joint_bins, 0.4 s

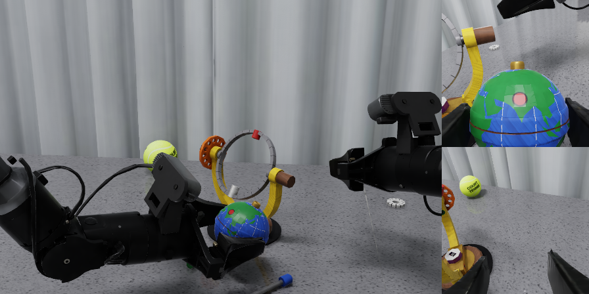R joints 3 85 -45 -63 -37 58, 412 -175 124, 78 54 -30, 54 -84 -10, 47. L joints -40 99 -35 18 -52 -1, 308 -25 69, 59 -79 -17, -81 -57 -16, 73. Camera -311 -83 391, 94 12 -32, 13 -99 0

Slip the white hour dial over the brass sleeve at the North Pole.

119 155 106 128 145 125 119 127 127 128 125 129 130 84
